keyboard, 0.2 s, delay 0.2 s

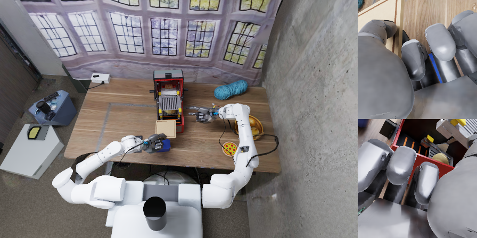R 102 1144 746, -100 1 9, -1 -100 -2, 57, tips -51 -132 238, -49 -203 239, -15 -137 142, 7 -135 145, 23 -142 130. L -54 1161 570, 91 7 41, -1 99 -13, 3, tips -32 157 225, -32 170 226, -12 139 145, 10 140 147, 28 145 133. Camera 1350, 2 86 52, 100 -2 0

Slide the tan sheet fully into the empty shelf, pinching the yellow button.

R> a12 s1 x1 L> d8 r3 w4 q1 x3
